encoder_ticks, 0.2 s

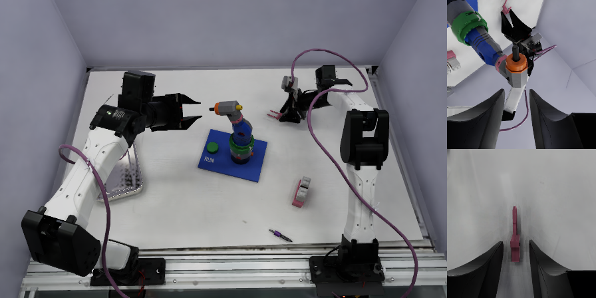R joints 0 141 114 -43 -56 -67, 522 -177 31, 17 83 -53, 98 -21 -1, 33. L joints -18 79 79 -42 17 -108, 349 113 291, 57 -50 -65, 78 7 62, 31. Camera -155 47 969, 50 -1 -87, -1 -100 1
2052,3651,3341,1560,1415,1287,33,1848,2944,2941,1566,2246,823,31

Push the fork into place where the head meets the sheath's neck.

2049,3657,3331,1575,1415,1290,32,1848,2944,2941,1566,2246,823,32
